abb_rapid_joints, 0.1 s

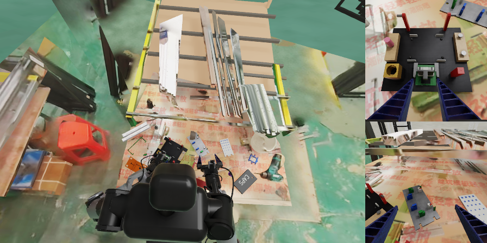R joints 32 -18 13 -119 -4 3 -83, 338 -221 138, 95 14 -26, 15 -99 -1, 103. L joints -4 37 -48 -120 -8 52 50, 315 78 57, 63 -32 -71, -45 -89 0, 44. Camera 10 -49 1379, 42 1 -91, 5 -100 1
T_ROB_R: MoveAbsJ [31.7,-18.1,13.2,-118.9,-3.9,2.8,-83.2], vmax, fine, tool0;
T_ROB_R: g_MoveTo 103.4;
T_ROB_L: MoveAbsJ [-3.7,36.9,-48.2,-120.3,-8.0,51.6,50.3], vmax, fine, tool0;
T_ROB_L: g_MoveTo 43.7;

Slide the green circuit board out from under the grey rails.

T_ROB_L: MoveAbsJ [-5.5,36.6,-48.6,-117.1,-6.6,49.5,50.9], vmax, fine, tool0;
T_ROB_L: g_MoveTo 44.1;
